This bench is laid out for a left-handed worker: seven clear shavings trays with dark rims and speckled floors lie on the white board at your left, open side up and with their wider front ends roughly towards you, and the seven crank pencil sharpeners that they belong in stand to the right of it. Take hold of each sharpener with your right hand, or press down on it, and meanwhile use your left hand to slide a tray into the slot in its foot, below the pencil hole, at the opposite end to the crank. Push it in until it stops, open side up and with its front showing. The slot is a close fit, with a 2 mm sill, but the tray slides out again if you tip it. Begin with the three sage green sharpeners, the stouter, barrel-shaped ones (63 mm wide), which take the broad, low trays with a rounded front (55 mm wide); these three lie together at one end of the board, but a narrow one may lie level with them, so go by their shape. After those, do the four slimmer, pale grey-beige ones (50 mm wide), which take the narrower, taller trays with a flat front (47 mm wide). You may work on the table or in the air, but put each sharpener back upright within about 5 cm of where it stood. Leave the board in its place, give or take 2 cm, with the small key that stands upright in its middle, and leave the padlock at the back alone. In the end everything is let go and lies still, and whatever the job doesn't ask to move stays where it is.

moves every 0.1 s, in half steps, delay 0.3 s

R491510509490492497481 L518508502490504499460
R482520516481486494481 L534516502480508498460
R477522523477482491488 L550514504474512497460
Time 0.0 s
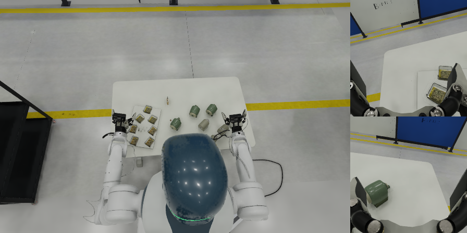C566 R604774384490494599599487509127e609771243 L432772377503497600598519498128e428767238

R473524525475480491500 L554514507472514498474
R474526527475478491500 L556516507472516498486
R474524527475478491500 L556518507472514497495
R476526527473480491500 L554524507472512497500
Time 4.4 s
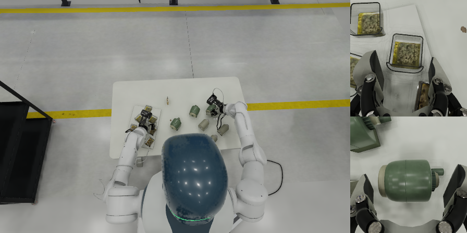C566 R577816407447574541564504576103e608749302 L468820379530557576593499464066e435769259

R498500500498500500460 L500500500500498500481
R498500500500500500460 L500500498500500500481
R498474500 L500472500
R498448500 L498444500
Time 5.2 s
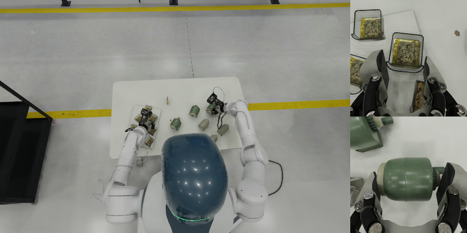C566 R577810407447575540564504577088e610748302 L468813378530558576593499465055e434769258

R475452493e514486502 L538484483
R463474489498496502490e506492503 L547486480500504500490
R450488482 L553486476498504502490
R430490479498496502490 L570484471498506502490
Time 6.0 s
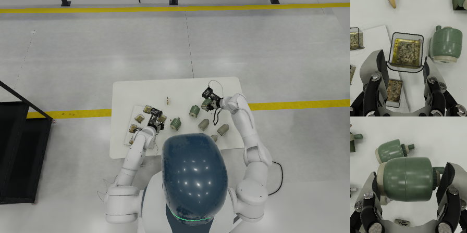C566 R563790403445575538563507577088e612747301 L486799371532559574592500461055e438771256

R429502475496496503490 L568480472498504500490
R454500484 L545488481
R461500487 L539488491500504500490
R461500487498498500490 L537490495
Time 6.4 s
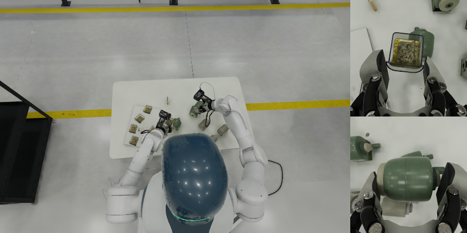C566 R550791399443574535561511578088e608750301 L499797365533561572591500458055e442772256

R454500482 L545488492
R473500491 L527492495
R479500493498498502490 L519496506500502500490
R479500493 L516498514
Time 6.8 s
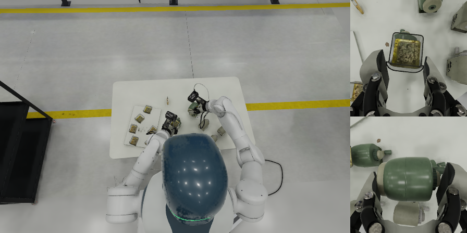C566 R541791396442574533560512579088e605751302 L507795362535561571590500456055e446773257

R477500491 L516500514
R481500494 L515500512
R483500494 L513500510
R485500494498498502490 L513498510
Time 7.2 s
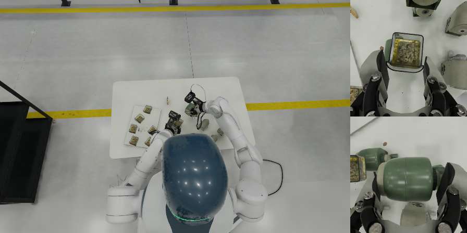C566 R537791394441574532559513579088e603752302 L511794363536561571589500455055e449773259

R485500494 L511500509
R487500494 L509500511
R492500497 L505500507
R496500498 L501498504
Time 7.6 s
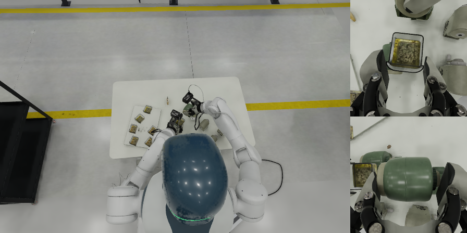C566 R533791393440574531559514580088e602752302 L514794365536561571589500455055e451773261

hold
hold
L505500511498502500490
L510500519
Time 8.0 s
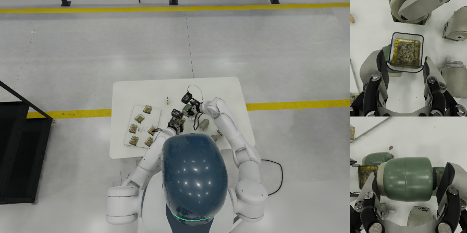C566 R532791393440574531558514580088e601752302 L515794366535561571589500455055e452773263

L515498526
L515496526
L512496518
L509496511
L507496509
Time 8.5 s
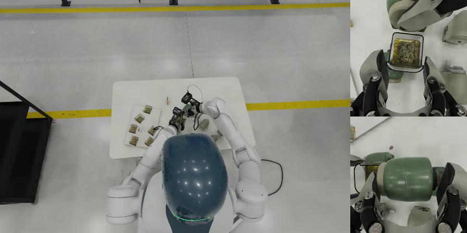C566 R532791393440574530558514580088e601752302 L517794369536562570589499454055e454772266

L507496509
L507498509
L507500509
L507500511498500500490
